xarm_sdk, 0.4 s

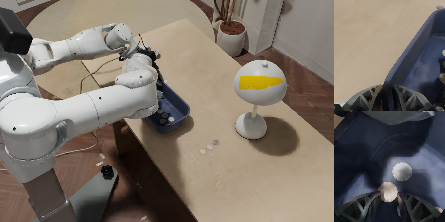R 480 96 6, 24 19 -95, 63 -78 1, 27. L 560 130 47, 38 -60 -71, -83 -56 4, 11. Camera -43 -792 1086, 38 55 -74, 82 -57 0
right.set_servo_cartesian([480.0, 96.0, 5.7, 179.7, -17.9, 39.1])
right.set_gripper_position(270)
left.set_servo_cartesian([560.1, 129.6, 47.0, 177.0, -45.0, -53.8])
left.set_gripper_position(107)

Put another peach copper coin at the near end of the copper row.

right.set_servo_cartesian([479.4, 94.9, 16.6, 179.7, -17.9, 39.1])
right.set_gripper_position(160)
left.set_servo_cartesian([560.1, 129.3, 47.0, 177.0, -44.9, -53.7])
left.set_gripper_position(33)
